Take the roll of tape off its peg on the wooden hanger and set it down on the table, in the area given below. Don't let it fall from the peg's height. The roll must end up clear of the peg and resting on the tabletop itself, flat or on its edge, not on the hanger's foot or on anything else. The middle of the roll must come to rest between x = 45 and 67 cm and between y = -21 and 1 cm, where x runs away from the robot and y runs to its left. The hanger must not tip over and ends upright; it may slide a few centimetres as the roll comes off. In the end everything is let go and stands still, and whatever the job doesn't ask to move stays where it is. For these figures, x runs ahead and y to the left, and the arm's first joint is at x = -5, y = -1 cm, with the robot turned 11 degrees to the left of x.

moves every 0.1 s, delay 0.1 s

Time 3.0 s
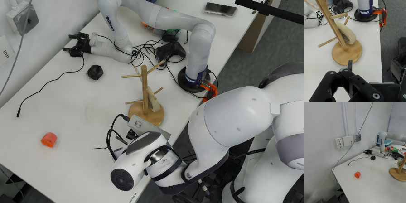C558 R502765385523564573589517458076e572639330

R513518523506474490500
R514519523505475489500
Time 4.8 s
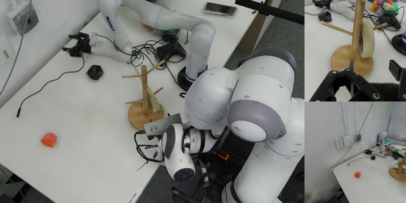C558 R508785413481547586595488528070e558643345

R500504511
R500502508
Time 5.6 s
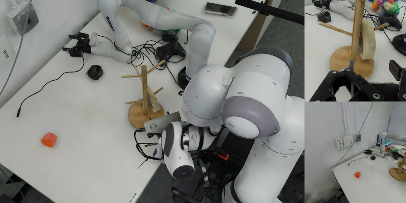C558 R508787415481547586596489527070e556644347

hold
hold
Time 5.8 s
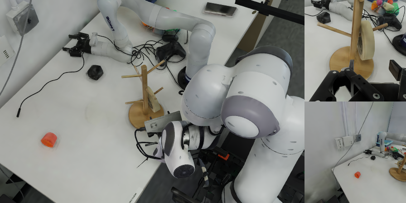C558 R508787416481547586596490527070e556644347

hold
hold
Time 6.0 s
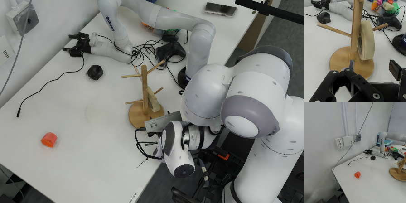C558 R508787416481547586596490527070e556644348

R498504510
R496509520501500499500
R495513529
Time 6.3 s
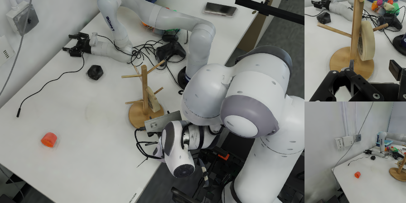C558 R507787417480547586596490527070e555644348

R494518532
R494519529
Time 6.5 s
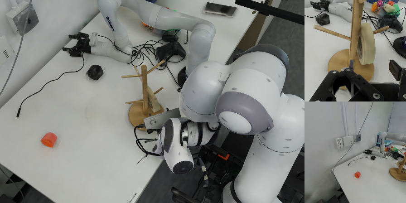C558 R507788421480546587596489527070e554645351

R493518525
R494515518
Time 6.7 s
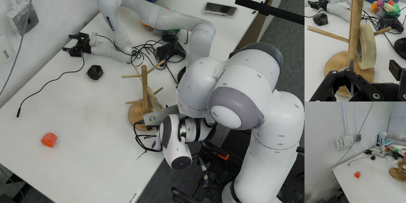C558 R506790426481546587596489527070e551647354

R495511512
R496508508
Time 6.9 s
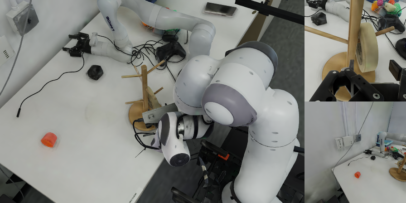C558 R506792429481546587596489527070e549649357

R497506507
R497504504500500499460
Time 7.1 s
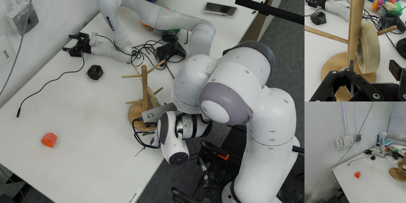C558 R505793430481546587596489527070e548650358

R498503502500500499460
R499502500500500499460
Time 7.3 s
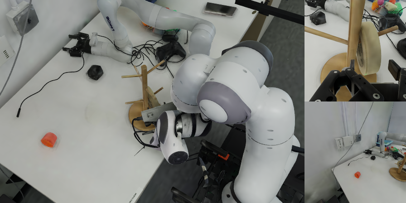C558 R505794431481546587596489527062e547650359

R499501500500500500460
R500500499500500500460
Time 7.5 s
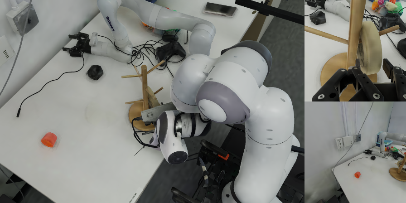C558 R505794431481546587596488527043e547651359

R500500499500500500461
R500500499500500500469
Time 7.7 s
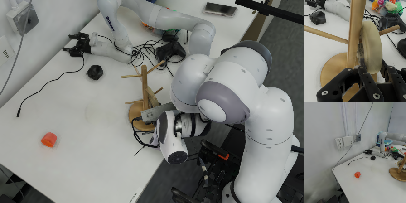C558 R505794431481546587596488527031e547651359

R500500499500500500469
R500500499500500500469
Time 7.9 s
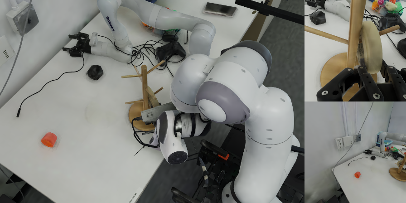C558 R505794431481546587596488527031e547651359

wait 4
R502493500
R503486501
R506477502
R508469503
R508472501
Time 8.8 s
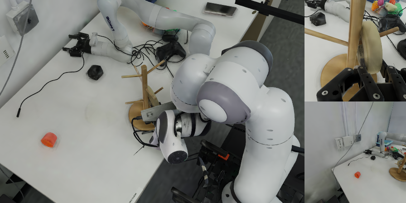C558 R505793432481546587596489526031e548650358

R508477499
R507484498
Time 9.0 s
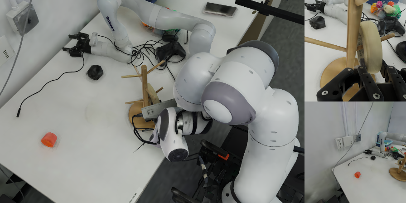C558 R505790433481545587596490526031e550649357

R506490497
R506492497499499497490
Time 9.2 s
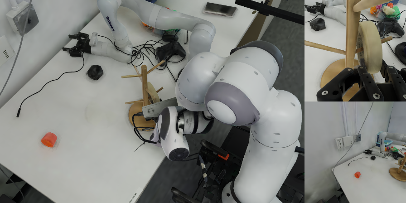C558 R505788433481545587596490526031e552648356

R505493498499499497490
R504493499
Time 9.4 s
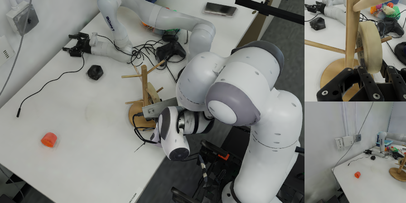C558 R506788432481546587596489526031e552647356

R503493499
R502496499
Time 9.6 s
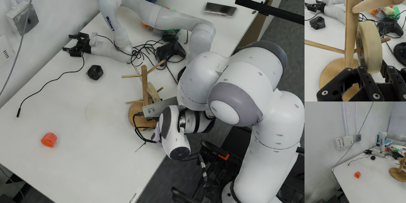C558 R506787432481546587596488527031e553647355

R501498499
hold
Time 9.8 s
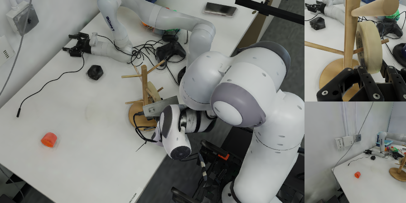C558 R507786432481546587596488527031e554646354

hold
R500502501
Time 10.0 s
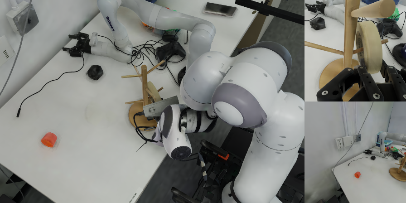C558 R507786432481546587595488527031e555646354

R500502501
R500502501
R500502501
R500502501
R500502501
R499502501
R507498504
R515494507
R522490510
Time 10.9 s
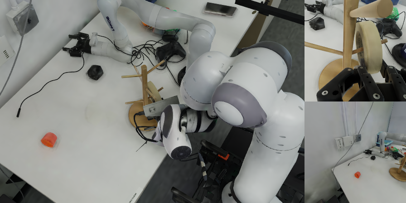C558 R508786432482546587596488526031e555646354

R526486511
R528484512
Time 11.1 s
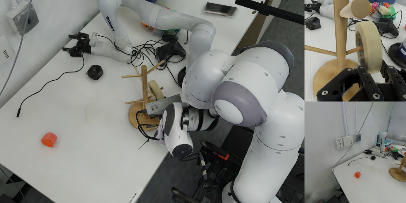C558 R511786434484547587596487525031e556645354

R530483512
R531485512
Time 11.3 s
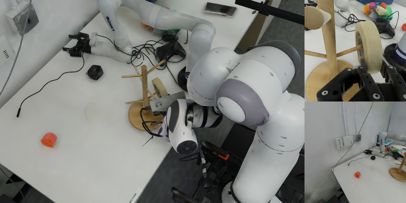C558 R515784437484547587596487525031e559645354

R532488513
R528498517500498504490
